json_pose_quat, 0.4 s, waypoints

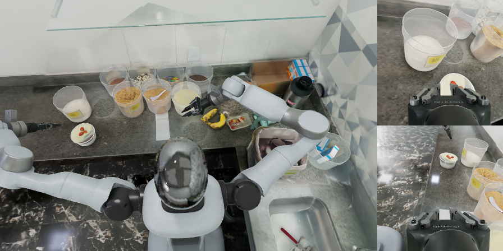R 444 -20 430, 1 77 -64, 99 8 11, 21. L 471 661 341, 53 -40 -75, -25 -92 31, 21. Camera -187 -7 1390, 50 -3 -86, -6 -100 0
{"right": {"position": [0.444, -0.020, 0.430], "rotation": [0.278, -0.597, -0.680, -0.322], "gripper": 0.021}, "left": {"position": [0.471, 0.661, 0.341], "rotation": [0.189, 0.933, -0.074, 0.298], "gripper": 0.021}}

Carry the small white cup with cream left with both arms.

{"done": true}
